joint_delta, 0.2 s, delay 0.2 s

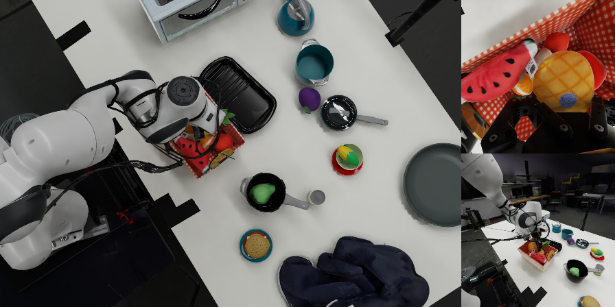R joints -3 8 4 -140 -2 149 23, 488 6 93, 0 0 -100, 36 93 0, 70. Camera 440 -251 1375, 6 9 -99, 84 -55 0

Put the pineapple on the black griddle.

R499452502507508443495460
